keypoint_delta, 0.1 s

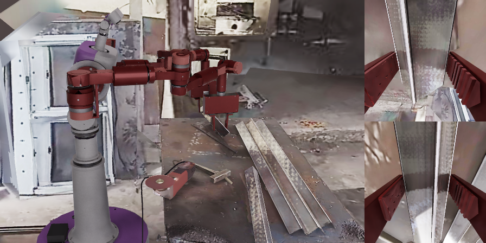R 179 730 1926, 0 100 -1, 98 0 21, 53. L 119 731 2194, 1 100 0, -98 1 -22, 53. Base. Head 0 54. Camera 816, 0 34 94, 100 0 0

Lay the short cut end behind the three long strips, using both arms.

R500500500515500503486500497 L500500500515500503485500497 B503491500 E500499
